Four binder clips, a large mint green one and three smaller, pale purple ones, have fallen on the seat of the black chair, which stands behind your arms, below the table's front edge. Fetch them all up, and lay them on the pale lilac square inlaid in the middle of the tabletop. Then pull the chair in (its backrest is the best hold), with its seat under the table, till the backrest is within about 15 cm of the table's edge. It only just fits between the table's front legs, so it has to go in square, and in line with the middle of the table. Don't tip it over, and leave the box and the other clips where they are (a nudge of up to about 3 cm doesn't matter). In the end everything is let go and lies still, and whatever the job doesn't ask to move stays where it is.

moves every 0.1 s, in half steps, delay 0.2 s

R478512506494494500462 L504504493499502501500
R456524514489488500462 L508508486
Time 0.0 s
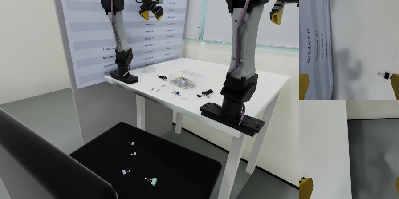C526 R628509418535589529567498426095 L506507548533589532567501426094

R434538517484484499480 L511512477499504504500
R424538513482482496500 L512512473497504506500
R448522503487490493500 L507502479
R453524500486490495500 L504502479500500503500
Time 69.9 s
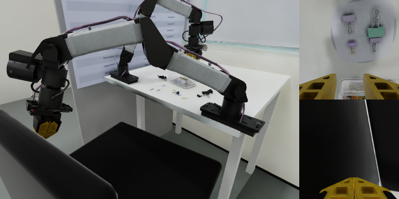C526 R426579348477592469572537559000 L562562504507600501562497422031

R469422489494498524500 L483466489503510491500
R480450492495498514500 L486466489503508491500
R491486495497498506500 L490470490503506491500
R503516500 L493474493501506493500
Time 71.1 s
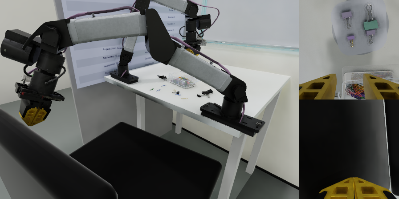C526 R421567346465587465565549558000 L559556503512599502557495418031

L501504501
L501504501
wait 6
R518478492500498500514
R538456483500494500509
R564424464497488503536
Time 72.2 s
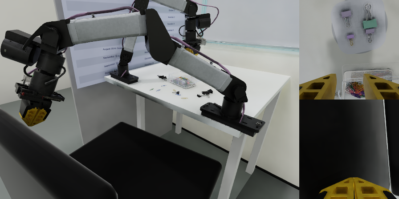C526 R421567346465587465565549558001 L559555503512599502557495418031

R572388442496482510528
R565386423493480513540
R552404414492482514540
R549438420493484507540
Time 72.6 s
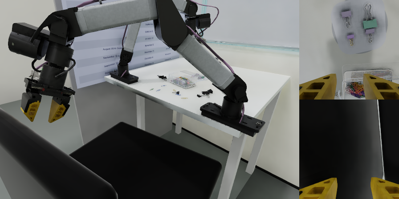C526 R432560343469588464564547561044 L559555503512599502557495418031

R537476447496490502525
R534486444496492499512
R534484435496492502500
R539476421494492503500
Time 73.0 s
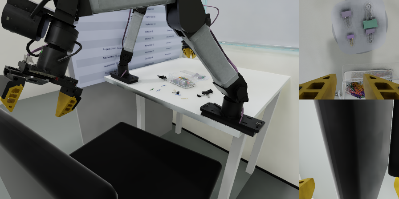C526 R439550332469586460556551566092 L559555503512599502557495418031

R542480410494490506500
R537490411493492507500
R521494443494498506500
R506506464496502504500
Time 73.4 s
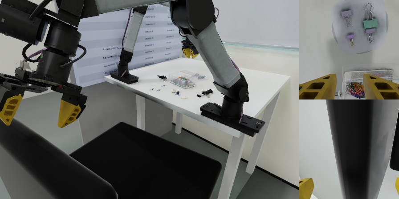C526 R446550320472586457552551568094 L559555503512599502557495418031

R495514479497504506500
R493528485500504503500
R490540488504504501500
R490544485506504500500
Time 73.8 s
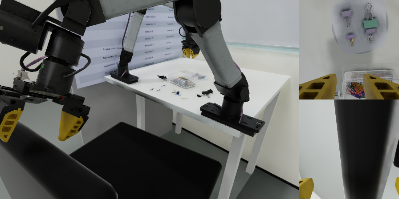C526 R449554314473585455550553569094 L559555503512599502557495418031

R491554486507504498500
R494566489508504494500
R496572493508502491500
R497568494505502491500
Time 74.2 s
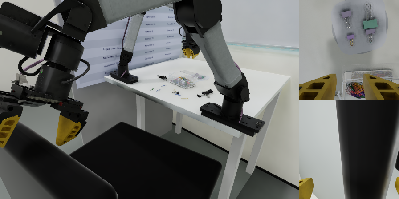C526 R447555312470584456549553569094 L559555503512599502557495418031

R498558496506502494500
R498552496506502494500
R498550496504502496500
R500552494504502496500
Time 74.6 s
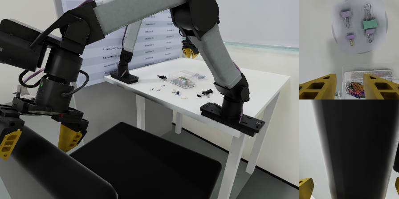C526 R447561312472586457550552570094 L559555503512599502557495418031

R501550496504502496500
R501544496504502496500
R500540494503502494500
R500538494503502494493
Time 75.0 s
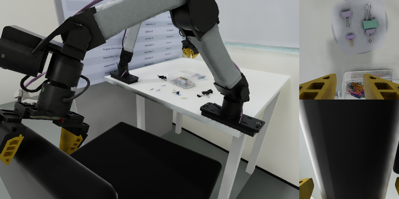C526 R447563312471586457550552570094 L559555503512599502557495418031

R503538494504502493493
R503536494504502493495
R503536494504502493500
R503534494504502493500
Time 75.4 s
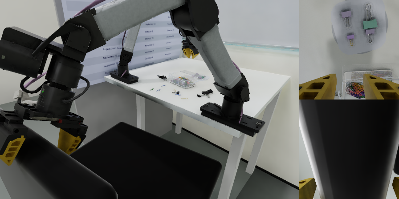C526 R447564312471586457550552569088 L559555503512599502557495418031

R501528496504502496500
R499512499501502499489
R499504499500500500489
R500504497499500499494
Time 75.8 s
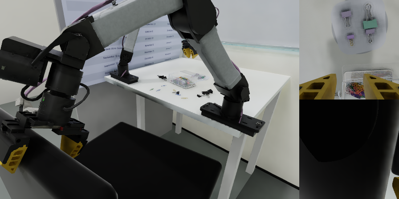C526 R447568312472587459552549570085 L559555503512599502557495418031

R500504497
R501504499
R501504499
R500504500500500500487
